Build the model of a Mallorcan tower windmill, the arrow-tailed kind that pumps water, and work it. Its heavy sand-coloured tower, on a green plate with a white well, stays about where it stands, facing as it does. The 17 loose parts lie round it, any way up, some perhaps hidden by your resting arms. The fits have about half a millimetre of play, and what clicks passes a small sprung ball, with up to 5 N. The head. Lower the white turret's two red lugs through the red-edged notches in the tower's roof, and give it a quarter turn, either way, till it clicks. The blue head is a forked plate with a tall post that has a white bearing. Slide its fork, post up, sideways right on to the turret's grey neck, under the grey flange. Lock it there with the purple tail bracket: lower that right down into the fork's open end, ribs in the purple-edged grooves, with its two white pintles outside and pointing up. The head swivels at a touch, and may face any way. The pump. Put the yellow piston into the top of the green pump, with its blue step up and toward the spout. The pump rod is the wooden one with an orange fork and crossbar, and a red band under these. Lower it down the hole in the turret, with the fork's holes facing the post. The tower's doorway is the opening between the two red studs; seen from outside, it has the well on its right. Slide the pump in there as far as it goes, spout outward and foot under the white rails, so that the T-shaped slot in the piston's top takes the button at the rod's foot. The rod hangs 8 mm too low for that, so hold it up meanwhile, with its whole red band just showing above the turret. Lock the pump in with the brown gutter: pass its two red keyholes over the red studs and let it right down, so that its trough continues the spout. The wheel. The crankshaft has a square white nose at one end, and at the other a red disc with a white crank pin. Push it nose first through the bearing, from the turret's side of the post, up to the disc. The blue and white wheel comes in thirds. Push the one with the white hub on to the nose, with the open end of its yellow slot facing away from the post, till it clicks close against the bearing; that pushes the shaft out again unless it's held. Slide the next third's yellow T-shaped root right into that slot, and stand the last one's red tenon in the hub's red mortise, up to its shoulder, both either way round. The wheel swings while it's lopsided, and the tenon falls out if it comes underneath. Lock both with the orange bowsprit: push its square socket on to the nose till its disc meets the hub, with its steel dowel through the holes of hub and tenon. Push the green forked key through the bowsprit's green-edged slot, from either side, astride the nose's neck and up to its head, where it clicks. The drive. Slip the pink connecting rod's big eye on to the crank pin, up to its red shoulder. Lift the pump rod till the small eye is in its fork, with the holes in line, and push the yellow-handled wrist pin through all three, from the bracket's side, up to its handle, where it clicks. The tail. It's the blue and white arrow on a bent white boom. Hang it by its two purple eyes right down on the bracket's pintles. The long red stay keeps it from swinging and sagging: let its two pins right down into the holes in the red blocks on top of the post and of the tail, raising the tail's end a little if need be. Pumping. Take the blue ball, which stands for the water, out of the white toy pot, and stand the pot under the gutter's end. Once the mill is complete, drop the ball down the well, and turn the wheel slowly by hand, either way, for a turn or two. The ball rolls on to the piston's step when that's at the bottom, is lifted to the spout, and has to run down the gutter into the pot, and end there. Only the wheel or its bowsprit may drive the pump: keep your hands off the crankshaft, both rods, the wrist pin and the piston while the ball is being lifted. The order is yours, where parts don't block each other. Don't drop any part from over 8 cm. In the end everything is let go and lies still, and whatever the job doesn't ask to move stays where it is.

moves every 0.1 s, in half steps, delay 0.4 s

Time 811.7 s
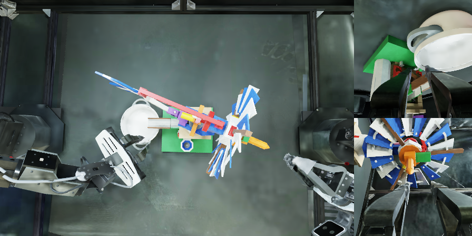C584 R548605243410500544500400499026 L474655249539586532439498579017

hold
hold
hold
hold
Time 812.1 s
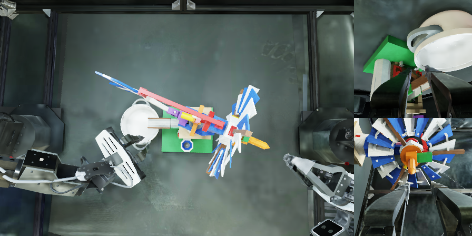C584 R548605243410500543499400498026 L474655249539586532439498579017

hold
R490502504500498500500
R468510515500494500500
R450514531503492500500
R456512535
R476504521
R490498504
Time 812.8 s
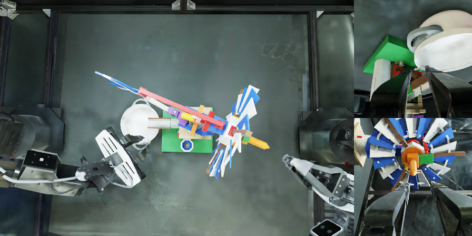C584 R546607242409500541499400497026 L474655249539586532439498579017

R497498500
hold
R498496504
R498498504
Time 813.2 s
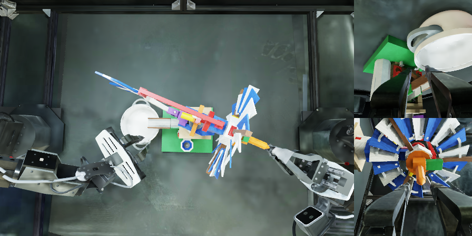C584 R541609247408500539498400495026 L474655249539586532439498579017

R500498503
hold
hold
hold
